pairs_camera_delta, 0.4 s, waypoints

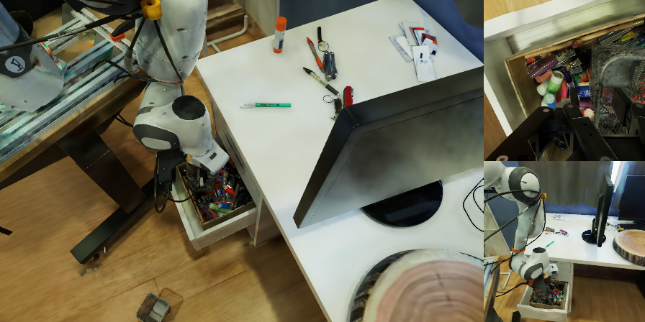R -119 60 963, -1 52 86, -14 -85 51, 40. Camera 662, 0 -46 -89

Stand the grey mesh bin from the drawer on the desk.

position x=+0 y=+0 z=+1 rotation rx=+0.4 ry=+0.3 rz=+0.9 grip=-40
